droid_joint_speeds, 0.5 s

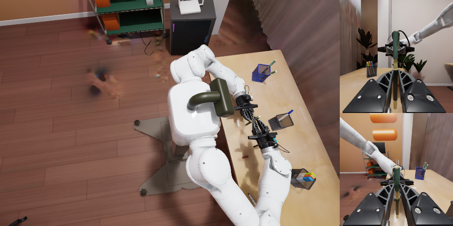R joints -24 -33 -7 -96 65 -18 44, 367 -3 192, -1 99 -17, 100 1 -1, 11. L joints 55 -47 -18 -71 -68 -37 -64, 367 14 143, 1 -98 17, -100 -1 1, 11. Camera -130 -199 1060, 4 33 -94, 99 -13 0

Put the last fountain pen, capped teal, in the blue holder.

[-0.06, -0.05, -0.02, 0.09, -0.03, -0.08, 0.00, 1.00, 0.00, 0.00, 0.00, 0.00, 0.00, 0.00, 0.00, 1.00]
